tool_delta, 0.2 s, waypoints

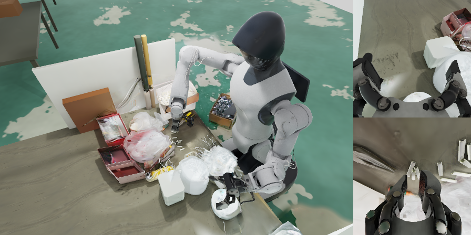R -28 1157 922, -7 100 1, -13 0 -99, 21. L 137 891 357, -95 30 -12, -12 0 99, 121. Camera 1186, -1 74 67, 100 2 0

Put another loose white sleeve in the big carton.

R500500508500500500501
